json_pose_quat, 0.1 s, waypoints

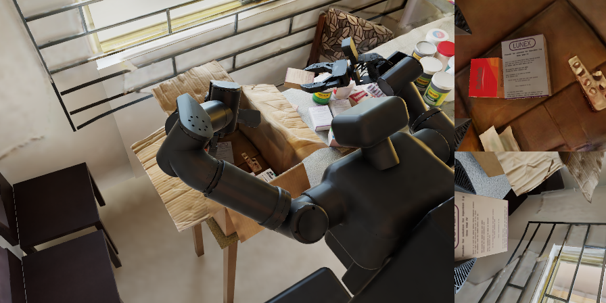R 509 -194 191, 62 64 -46, 72 -69 1, 72. L 465 212 120, 19 10 -98, -86 49 -12, 92. Camera -267 562 1209, 51 -29 -81, -49 -87 1
{"right": {"position": [0.509, -0.194, 0.191], "rotation": [0.199, -0.784, -0.339, -0.480], "gripper": 0.072}, "left": {"position": [0.465, 0.212, 0.120], "rotation": [0.110, -0.505, 0.856, -0.006], "gripper": 0.092}}

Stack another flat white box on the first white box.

{"right": {"position": [0.527, -0.183, 0.118], "rotation": [0.166, -0.812, -0.279, -0.486], "gripper": 0.055}, "left": {"position": [0.466, 0.221, 0.098], "rotation": [0.117, -0.492, 0.863, 0.006]}}
